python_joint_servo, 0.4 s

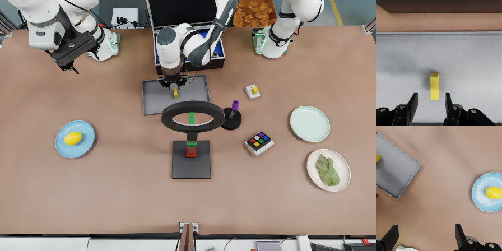R joints 18 -24 5 -128 2 103 -20, 387 -358 381, -1 -2 -100, 68 -73 1, 85. L joints -84 37 24 -98 -20 131 124, 310 -66 87, -1 0 -100, -9 100 0, 45. Camera 820 19 943, -33 -1 -94, 0 100 -1
right.servo_j([0.318, -0.413, 0.085, -2.227, 0.029, 1.792, -0.356])
right.gripper.move(0.085)
left.servo_j([-1.473, 0.652, 0.420, -1.719, -0.348, 2.278, 2.158])
left.gripper.move(0.045)

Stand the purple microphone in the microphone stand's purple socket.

right.servo_j([0.411, -0.524, 0.104, -2.307, 0.068, 1.775, -0.520])
left.servo_j([-1.498, 0.648, 0.441, -1.727, -0.348, 2.273, 2.142])
